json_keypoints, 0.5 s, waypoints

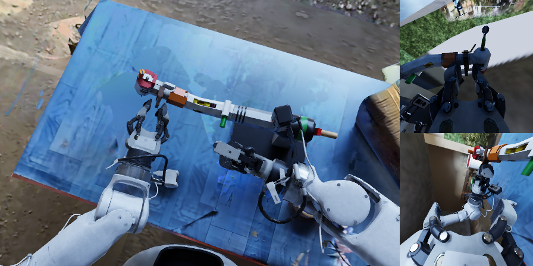R 401 -19 252, 29 95 -7, 20 -13 -97, 119. L 495 135 178, 100 -8 3, 7 95 32, 21. Camera 232 -15 857, 30 5 -95, 17 -98 0
{"right": {"points": [366.4, -133.6, 259.7, 387.1, -10.1, 319.3, 415.1, -27.9, 184.2]}, "left": {"points": [375.8, 144.2, 173.8, 496.7, 153.8, 184.2, 494.1, 115.4, 171.3]}}

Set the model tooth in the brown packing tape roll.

{"right": {"points": [344.3, -145.0, 283.4, 362.7, -21.2, 307.1, 393.3, -40.5, 229.4]}, "left": {"points": [352.6, 145.8, 171.1, 473.4, 155.6, 182.8, 470.9, 117.1, 169.3]}}
